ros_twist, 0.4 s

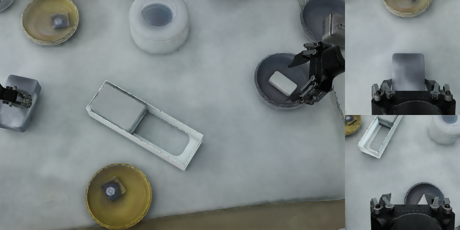R 438 -227 162, 17 33 -93, 95 -32 5, 73. L 554 349 50, 21 -9 -97, -40 -92 0, 71. Camera 104 74 1011, 34 -6 -94, -18 -98 0

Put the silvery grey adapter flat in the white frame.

right_twist: {linear: {x: 0.054, y: -0.020, z: -0.097}, angular: {x: -0.81, y: -0.26, z: 1.01}}
right_gripper: {position: 0.077}
left_twist: {linear: {x: -0.098, y: -0.208, z: 0.137}, angular: {x: 0.15, y: 0.12, z: -1.38}}
left_gripper: {position: 0.059}
